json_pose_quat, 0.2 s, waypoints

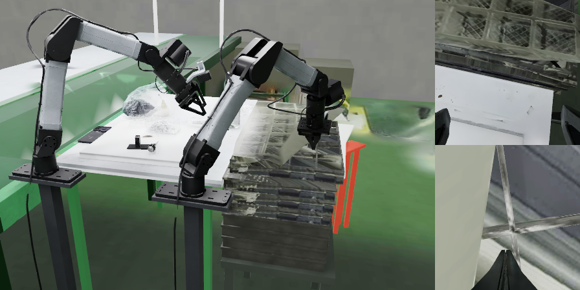R 386 -528 50, 30 -4 -95, -9 -100 1, 2. L 286 -167 182, 20 -68 -71, -96 -29 0, 98. Camera -901 -545 552, 89 25 -37, 27 -96 1
{"right": {"position": [0.386, -0.528, 0.050], "rotation": [0.013, 0.987, -0.045, 0.152], "gripper": 0.002}, "left": {"position": [0.286, -0.167, 0.182], "rotation": [0.229, 0.742, -0.551, 0.306], "gripper": 0.098}}

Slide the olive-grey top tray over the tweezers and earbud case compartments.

{"right": {"position": [0.386, -0.521, 0.052], "rotation": [0.018, 0.987, -0.046, 0.154]}, "left": {"rotation": [0.229, 0.742, -0.551, 0.305]}}
